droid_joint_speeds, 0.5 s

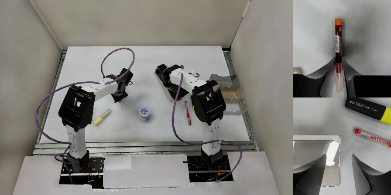R joints 27 118 90 -66 35 97, 365 -193 53, 21 -54 -82, -93 -36 0, 46. L joints -30 114 77 -40 -24 -59, 367 153 20, 38 27 -88, 55 -84 -2, 10. Camera -158 -5 929, 50 -1 -86, -2 -100 0

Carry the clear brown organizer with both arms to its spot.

[0.00, 0.01, 0.01, -0.01, 0.00, 0.00, 0.43, 0.00, 0.00, 0.00, 0.00, 0.00, 0.00, 1.00]
